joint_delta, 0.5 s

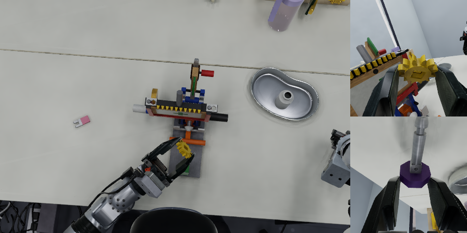R joints -46 -86 45 26 -70 -49 18, 293 -380 53, 41 -18 -89, 40 92 0, 32. L joints -3 32 -34 -22 -1 -22 -2, 233 -9 154, 59 -73 33, -63 -68 -37, 40. Camera 68 2 925, 29 1 -96, 5 -100 0

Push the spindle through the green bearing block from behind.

R503488495496508502482468 L503508502474479528494460
